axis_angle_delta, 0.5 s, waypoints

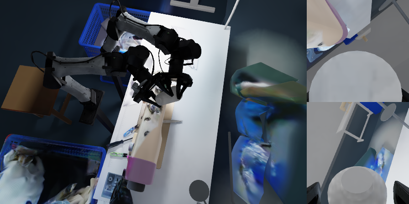R 398 -164 362, 81 -54 -22, -45 -36 -81, 79. L 426 -126 326, 8 -94 -34, 80 -14 58, 63. Camera 422 -440 1064, -8 34 -94, 97 23 0

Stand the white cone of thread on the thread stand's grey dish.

right position: 0.0 0.1 -0.2; rotation: -0.28 0.73 0.62 0.3; gripper: 7.5
left position: 0.0 0.0 0.0; rotation: 0.48 -0.26 0.84 0.1; gripper: 4.0
